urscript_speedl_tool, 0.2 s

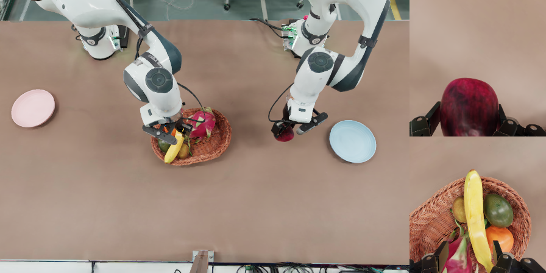R -122 874 343, 0 100 0, -91 0 42, 60. L 296 907 350, -4 98 -21, -82 -15 -54, 68. Camera 1050, -1 94 34, 100 2 0

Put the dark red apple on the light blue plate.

speedl(in_tool([0.000, 0.000, 0.000, 0.00, 0.00, 0.00]), a=5) # right
rq_move(77) # right
speedl(in_tool([0.125, -0.260, 0.002, -0.15, 0.19, 0.67]), a=5) # left
rq_move(169) # left
